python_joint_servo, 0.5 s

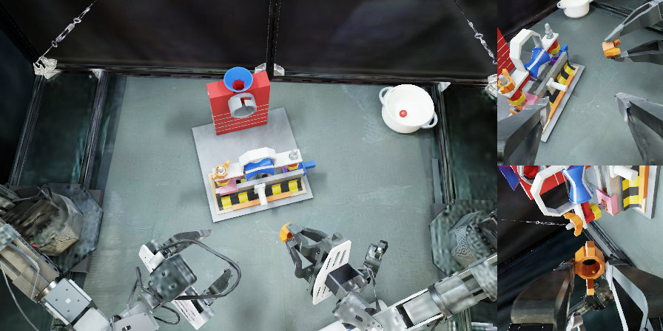R joints 31 7 27 -74 73 -127, -25 -46 195, 73 56 -39, -52 8 -85, 24. L joints -41 -1 25 71 76 -108, -67 80 238, 65 -66 -38, -73 -68 -5, 59. Camera -180 24 943, 36 2 -93, 5 -100 0
right.servo_j([0.540, 0.116, 0.465, -1.286, 1.267, -2.213])
right.gripper.move(0.024)
left.servo_j([-0.707, -0.021, 0.442, 1.244, 1.332, -1.891])
left.gripper.move(0.059)

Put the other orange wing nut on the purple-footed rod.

right.servo_j([0.320, 0.070, 0.261, -0.885, 1.231, -2.461])
right.gripper.move(0.000)
left.servo_j([-0.805, 0.199, 0.480, 1.299, 1.709, -2.301])
left.gripper.move(0.060)
